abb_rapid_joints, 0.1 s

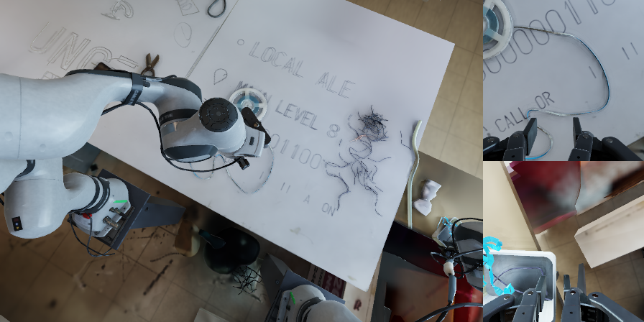R joints -38 31 -3 -126 15 164 54, 427 -811 16, 12 -6 -99, -93 34 -14, 24. L joints -49 -1 0 -137 3 141 -22, 339 33 204, 9 -5 -100, -51 -86 0, 46. Camera 169 -73 943, 21 11 -97, 46 -89 0
T_ROB_R: MoveAbsJ [-38.4,30.5,-3.1,-126.4,15.4,163.8,53.7], vmax, fine, tool0;
T_ROB_R: g_MoveTo 24.1;
T_ROB_L: MoveAbsJ [-49.5,-1.2,0.3,-136.8,3.0,140.6,-21.7], vmax, fine, tool0;
T_ROB_L: g_MoveTo 45.6;

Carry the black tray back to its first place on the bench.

T_ROB_R: MoveAbsJ [-37.4,24.0,-4.7,-128.9,14.2,159.7,54.4], vmax, fine, tool0;
T_ROB_R: g_MoveTo 23.5;
T_ROB_L: g_MoveTo 44.9;
